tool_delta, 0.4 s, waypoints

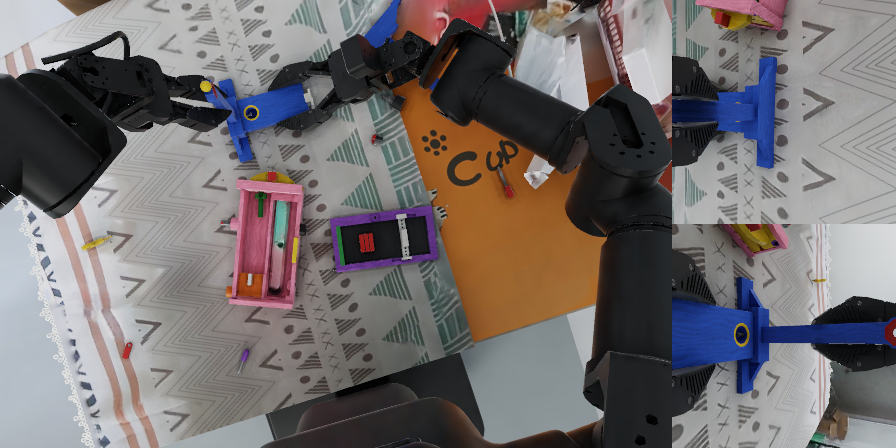R -93 790 205, -87 42 -24, -26 1 96, 56. L -179 695 182, 48 87 13, -27 1 96, 20. Camera 808, 1 100 -1, 100 -1 0

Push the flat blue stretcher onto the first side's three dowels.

R502500504500501500517 L500500500500500500480
